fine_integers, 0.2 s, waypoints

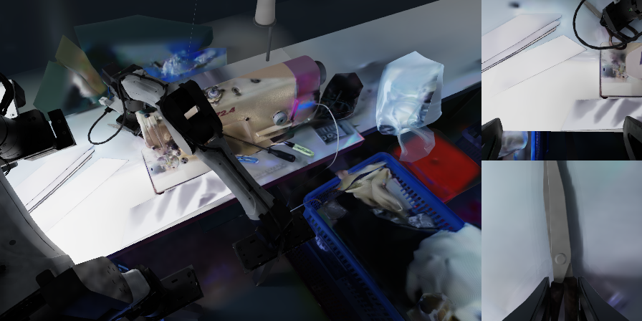R 513 70 21, 20 23 -95, 63 -77 -5, 24. L 273 208 312, 46 1 -89, 3 -100 1, 98. Camera -126 2 703, 47 -24 -85, -44 -90 0
51309,6994,2116,-27947,-9859,-4009,2351,27300,20798,31225,30531,438,7386,9820

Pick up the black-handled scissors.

52040,7198,4612,-27730,-9990,-4937,0,27301,20798,31231,30530,436,7389,9820
